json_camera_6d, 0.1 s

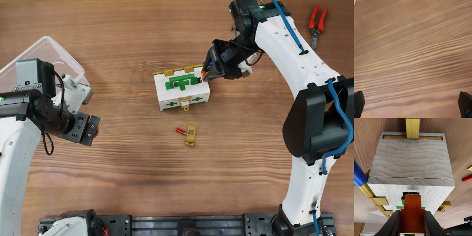R 84 -122 742, -54 35 77, 21 94 -28, 21. L -244 22 663, 5 15 99, 96 28 -9, 86. Camera 786, 0 -31 -95
{"right": {"position": [0.084, -0.122, 0.742], "rotation": [0.817, -0.008, 0.577, 0.209, 0.937, -0.282], "gripper": 0.021}, "left": {"position": [-0.244, 0.022, 0.663], "rotation": [0.289, -0.949, 0.128, 0.956, 0.280, -0.087], "gripper": 0.086}}

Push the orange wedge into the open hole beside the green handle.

{"right": {"position": [0.076, -0.122, 0.736], "rotation": [0.798, -0.002, 0.603, 0.209, 0.939, -0.275], "gripper": 0.014}, "left": {"position": [-0.244, 0.022, 0.663], "rotation": [0.289, -0.949, 0.127, 0.956, 0.280, -0.087], "gripper": 0.086}}
